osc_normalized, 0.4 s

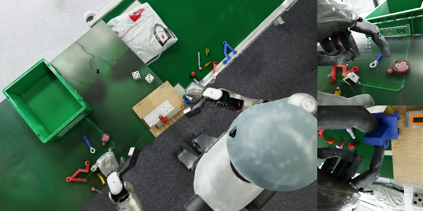R 315 -113 65, 2 19 -98, 98 21 6, 10, tips 89 107 103, 39 130 130, 15 103 70, -4 109 76, -20 105 68. L 355 358 148, 17 -17 -97, -98 1 -17, 56, tips 98 -97 97, 41 -161 135, 15 -101 70, -3 -112 70, -17 -107 70. Camera 246 168 1236, 14 -12 -98, -68 -73 -1

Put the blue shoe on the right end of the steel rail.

[-0.005, 0.005, -0.058, 0.004, 0.003, 0.012, 1.00, 0.000, 0.000, 0.000, 0.000, 0.000, 0.000, 0.000, 0.000, 0.000, 0.000, 0.000, 0.000, 0.000, 0.000, 0.000, 0.000, 0.000, 0.000, 0.000, 0.000, 0.000, -0.36, 0.000, 0.000, 0.000, 0.000, 0.000, 0.000, 0.000, 0.000, 0.000, 0.000, 0.000, 0.000, 0.000, 0.000, 0.000]
